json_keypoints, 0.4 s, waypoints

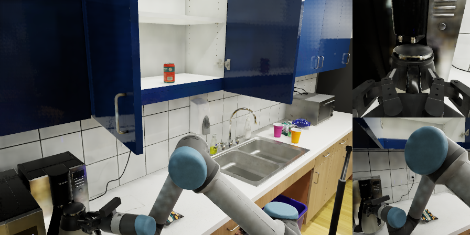R 545 495 182, 91 37 -18, 37 -93 0, 49. Camera -359 854 850, 70 -66 -27, -68 -73 0
{"arm": {"points": [435.6, 451.0, 204.5, 532.3, 526.6, 182.3, 557.9, 462.9, 182.5]}}

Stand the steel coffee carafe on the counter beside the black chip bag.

{"arm": {"points": [435.2, 450.4, 206.7, 540.8, 503.6, 184.0, 548.2, 485.0, 184.0]}}
